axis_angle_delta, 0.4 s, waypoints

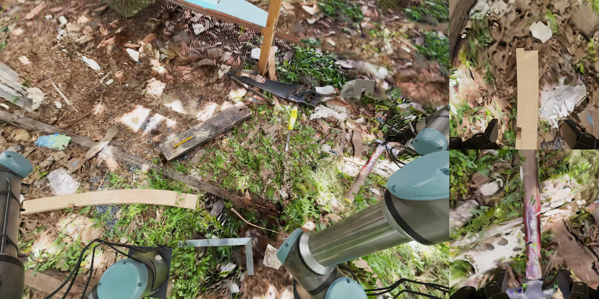R 527 -632 103, 0 0 -100, 61 79 0, 66. L 214 741 181, 0 0 -100, 98 22 0, 81. Camera 148 34 975, 35 3 -94, 7 -100 0

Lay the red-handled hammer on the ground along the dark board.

right position: -4.7 4.4 -6.2; rotation: 0.00 0.00 1.00 2.3; gripper: 6.6
left position: 0.0 0.0 0.0; gripper: 8.0
